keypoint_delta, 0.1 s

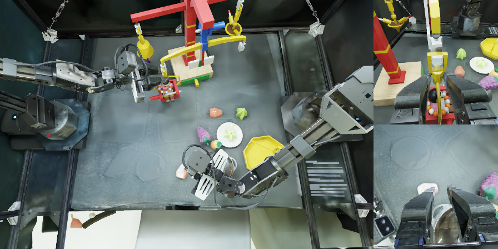R 12 719 82, -61 71 37, 52 0 85, 17. L -75 629 357, 93 25 25, 26 1 -97, 14. Camera 828, 0 96 29, 100 0 0

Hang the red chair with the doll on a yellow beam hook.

R500500500502500504497500496 L502507500495500514503501487
